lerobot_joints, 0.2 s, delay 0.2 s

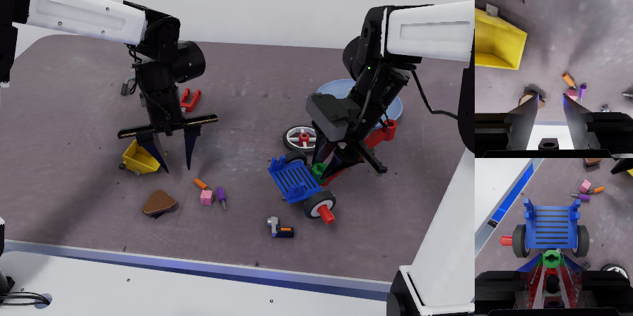R joints 14 90 67 -68 -22 -109, 245 -172 101, -13 37 -92, 84 53 10, 24. L joints -32 113 85 -68 16 -47, 265 80 56, -26 -19 -95, 29 -95 11, 35. Camera -250 -122 550, 74 13 -66, 17 -99 -1
{"right_j1.pos": 13.8, "right_j2.pos": 90.2, "right_j3.pos": 67.2, "right_j4.pos": -67.6, "right_j5.pos": -22.4, "right_j6.pos": -109.3, "right_grip.pos": 27, "left_j1.pos": -32.2, "left_j2.pos": 112.8, "left_j3.pos": 84.9, "left_j4.pos": -68.3, "left_j5.pos": 15.8, "left_j6.pos": -47.1, "left_grip.pos": 40}

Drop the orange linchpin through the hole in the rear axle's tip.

{"right_j1.pos": 13.8, "right_j2.pos": 90.2, "right_j3.pos": 67.2, "right_j4.pos": -67.6, "right_j5.pos": -22.4, "right_j6.pos": -109.3, "right_grip.pos": 12, "left_j1.pos": -28.6, "left_j2.pos": 115.8, "left_j3.pos": 87.6, "left_j4.pos": -68.9, "left_j5.pos": 21.8, "left_j6.pos": -60.8, "left_grip.pos": 39}
